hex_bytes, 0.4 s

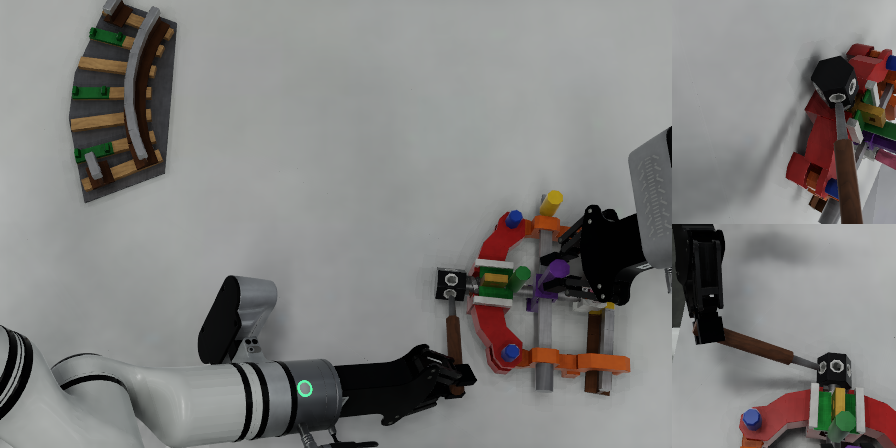R 208 692 214, -52 86 -2, -2 1 100, 19. L 108 697 113, 85 51 15, 40 -80 44, 13. Camera 790, 0 93 35, 100 0 0

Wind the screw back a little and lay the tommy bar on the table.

7FF8007FF800800800FFF7F494C76C75D7524BAFFF
